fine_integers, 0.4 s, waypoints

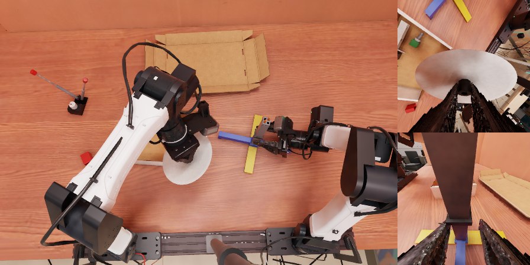R 303 -153 71, 25 93 -27, 97 -26 1, 45. L 209 64 218, -30 -21 -93, -79 -49 36, 21. Camera 38 30 885, 33 0 -95, -3 -100 -1
30256,-15349,7061,-16226,-12566,-12383,4505,20937,6429,21772,24489,-13545,-2376,2095

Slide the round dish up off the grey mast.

29636,-14834,6759,-16198,-12527,-12073,4553,20518,6947,21235,24733,-13569,-2778,0
